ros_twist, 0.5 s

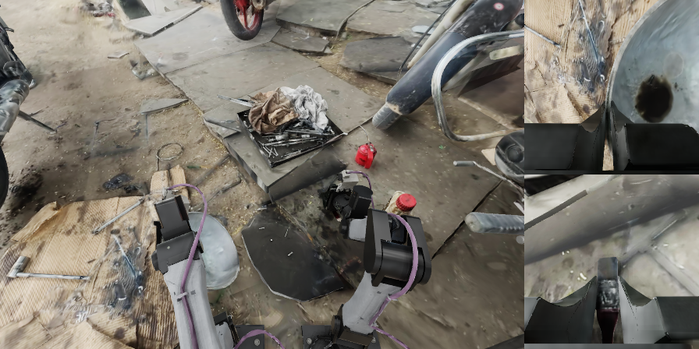R 457 -196 29, 92 23 -32, 18 -97 -17, 24. L 202 325 144, 43 56 -71, 31 -83 -47, 4. Camera -53 64 763, 64 -2 -77, -2 -100 1

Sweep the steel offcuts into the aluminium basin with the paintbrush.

right_twist: {linear: {x: -0.055, y: 0.107, z: 0.044}, angular: {x: 0.23, y: 0.56, z: -0.26}}
right_gripper: {position: 0.000}
left_twist: {linear: {x: 0.000, y: 0.000, z: 0.000}, angular: {x: 0.00, y: 0.00, z: 0.00}}
left_gripper: {position: 0.000}
